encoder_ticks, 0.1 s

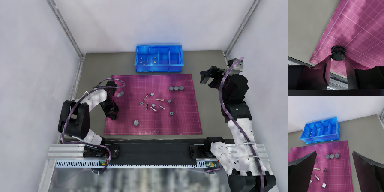R joints 0 45 51 -16 -3 16, 311 -282 323, 98 7 -17, 2 -96 -28, 84. L joints -13 89 50 -52 -8 -46, 216 258 34, 2 14 -99, 54 -84 -11, 30. Camera -156 14 957, 48 4 -88, 1 -100 -4
2049,2563,2625,1871,2018,2226,84,1899,3065,2618,1457,1952,1530,30

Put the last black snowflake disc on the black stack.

2049,2563,2625,1871,2018,2226,84,1899,3065,2618,1458,1952,1530,27
